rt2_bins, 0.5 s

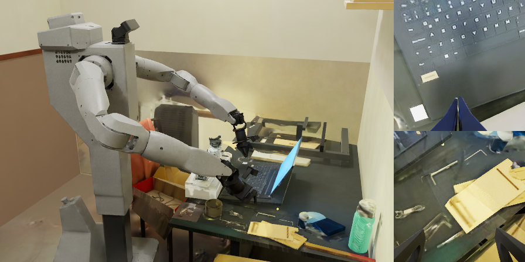R 695 -375 157, 48 39 -78, 63 -78 1, 74. L 707 187 105, 27 -24 -93, -57 -82 5, 2. Camera 608 -1698 933, -9 94 -34, 100 9 0

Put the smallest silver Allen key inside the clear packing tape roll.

0 128 128 128 128 128 128 43 125 75 130 130 127 124 255
